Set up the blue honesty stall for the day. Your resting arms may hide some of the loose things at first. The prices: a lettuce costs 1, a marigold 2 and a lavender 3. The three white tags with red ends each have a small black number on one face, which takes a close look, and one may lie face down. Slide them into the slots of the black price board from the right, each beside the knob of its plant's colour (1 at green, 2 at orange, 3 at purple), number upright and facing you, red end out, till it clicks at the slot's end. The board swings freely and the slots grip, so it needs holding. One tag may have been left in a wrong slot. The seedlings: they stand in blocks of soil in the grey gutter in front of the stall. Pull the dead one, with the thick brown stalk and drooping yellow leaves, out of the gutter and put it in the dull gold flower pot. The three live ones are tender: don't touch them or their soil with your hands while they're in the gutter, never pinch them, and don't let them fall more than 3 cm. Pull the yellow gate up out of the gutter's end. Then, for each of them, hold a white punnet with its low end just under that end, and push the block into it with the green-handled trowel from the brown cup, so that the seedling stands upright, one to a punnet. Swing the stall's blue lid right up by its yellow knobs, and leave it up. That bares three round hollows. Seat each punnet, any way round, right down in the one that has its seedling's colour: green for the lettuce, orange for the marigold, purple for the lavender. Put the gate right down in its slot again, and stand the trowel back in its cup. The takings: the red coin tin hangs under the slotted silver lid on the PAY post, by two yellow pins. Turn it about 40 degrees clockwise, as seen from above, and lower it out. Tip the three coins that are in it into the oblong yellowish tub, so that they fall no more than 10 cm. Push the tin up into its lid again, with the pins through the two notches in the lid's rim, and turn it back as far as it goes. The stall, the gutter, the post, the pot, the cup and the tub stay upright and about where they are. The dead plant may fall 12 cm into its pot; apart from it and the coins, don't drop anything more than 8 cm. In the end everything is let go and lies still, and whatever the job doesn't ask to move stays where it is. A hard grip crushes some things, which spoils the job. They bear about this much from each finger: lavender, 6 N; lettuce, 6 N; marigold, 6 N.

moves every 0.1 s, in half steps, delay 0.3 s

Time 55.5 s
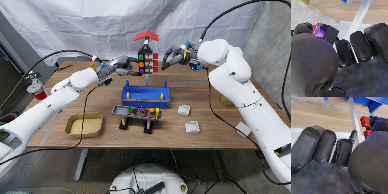C547 R521593379456589507479497402040e590589265 L488603386587549495506499600055e408579274

R517542431504500524500 L462550471497500512494
R517546431504502524500 L467552468497500512500
R517544429504502526500 L469554466495502512500
R515546429502500526500 L471552466495502512500
R519548430502502524500 L471554466495500514500
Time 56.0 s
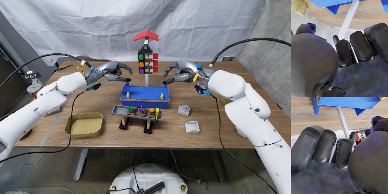C547 R522600364438577511480498402041e590595238 L476612382582557495505502600044e402577270

R519548430504502524500 L471558462495500514500
R515548431504500524500 L473556464495502512500
R511550435502500522500 L484534477497502508500
R508546445501500518500 L495514490
R504540454501500514500e501488466
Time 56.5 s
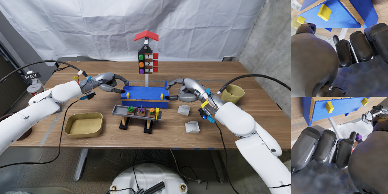C547 R523607347421559515482500402041e587594217 L469625374575565492505507600044e399576265

R503532464501502512500
R502524474498500506500
R495522488
R490518497
R486516499500500500500
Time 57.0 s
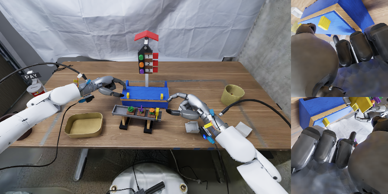C547 R523613337414548516482500402041e586593209 L468626373574566491505507600044e398576264

R488512501
R490512501
R492512501
R492512501500500502500
R496508500
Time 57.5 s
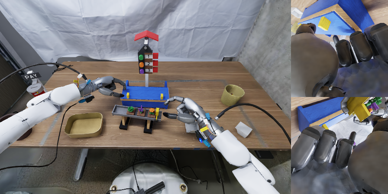C547 R520616337413548516482500402041e584593209 L468627373574567491505508600044e398576264

R500506500
R502504500
R502504500
R504504500
R504504500
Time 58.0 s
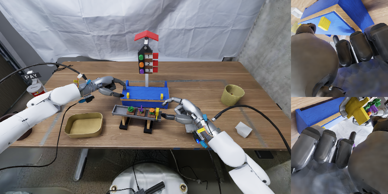C547 R518617337413547516482500402041e583594210 L468627373574567491505508600044e398576264

R502502500
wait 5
R490506505
R481512512500498498500
R475512510 L512510501
R477508508 L524522500
R476510506 L534528499
R476510506 L534528499
R484504503500498502495 L522516500502500498495
R492500503500498502495 L508506501502500498495
